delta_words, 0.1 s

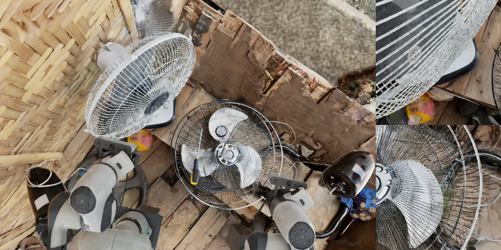R 312 1131 -76, 5 95 30, 98 1 -19, 76. L -228 1076 67, 11 89 44, 97 0 -24, 88. Camera 1469, 0 99 14, 100 0 0

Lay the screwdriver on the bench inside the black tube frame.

R left 43 down 9 away 5 tipnear 3 tipleft 2 open 1
